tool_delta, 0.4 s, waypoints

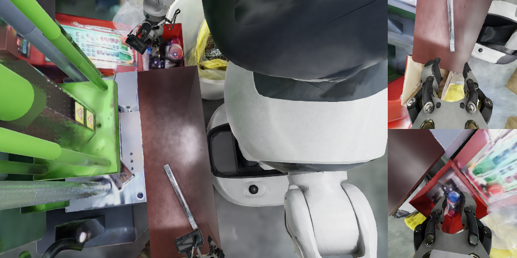R -169 927 499, -25 90 -34, -81 0 59, 28. L 20 830 -176, -19 88 43, 92 0 40, 49. Camera 937, 0 98 20, 100 0 0

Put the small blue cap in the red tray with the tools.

R472501556501500500472 L500500500500500500501
